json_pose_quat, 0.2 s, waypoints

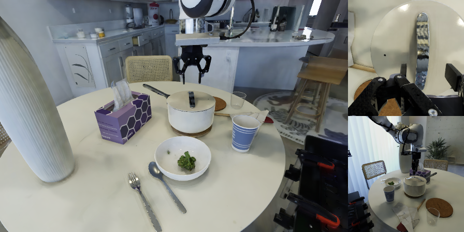R 626 -83 206, -3 1 -100, 82 57 -2, 55. Camera 300 504 435, 50 -71 -50, -82 -57 -2
{"arm": {"position": [0.626, -0.083, 0.206], "rotation": [0.014, -0.466, -0.885, 0.004], "gripper": 0.055}}

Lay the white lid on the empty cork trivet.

{"arm": {"position": [0.625, -0.082, 0.181], "rotation": [0.001, -0.466, -0.885, 0.000]}}
